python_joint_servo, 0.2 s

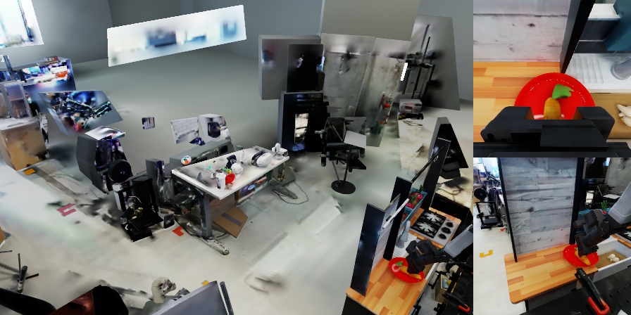R joints 1 141 70 20 0 1, 479 10 132, 62 1 -78, 0 -100 -1, 24. Camera 295 1574 1551, 62 -62 -49, -71 -71 0
arm.servo_j([0.022, 2.470, 1.227, 0.341, 0.007, 0.018])
arm.gripper.move(0.024)

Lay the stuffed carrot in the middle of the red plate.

arm.servo_j([0.021, 2.467, 1.227, 0.353, 0.013, 0.020])
arm.gripper.move(0.018)
